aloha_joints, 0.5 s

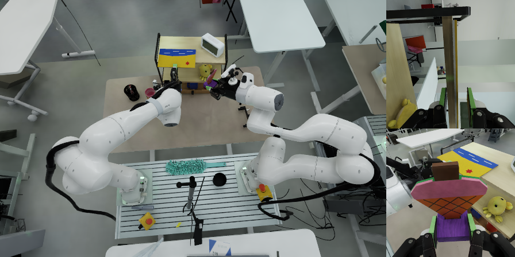R joints 64 -59 -33 -158 -44 166 20, 376 -128 393, 62 66 -42, 73 -68 0, 51. L joints -18 -13 -25 -134 125 135 133, 536 45 344, 99 -11 0, 0 0 100, 29. Camera -149 -4 1176, 35 -2 -93, -9 -100 -2
[-0.320, -0.222, -0.432, -2.330, 2.175, 2.349, 2.324, 0.36, 1.118, -1.038, -0.573, -2.761, -0.774, 2.892, 0.348, 0.62]

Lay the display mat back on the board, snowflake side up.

[-0.313, -0.193, -0.425, -2.299, 2.192, 2.360, 2.325, 0.00, 1.118, -1.038, -0.573, -2.761, -0.774, 2.892, 0.348, 0.13]
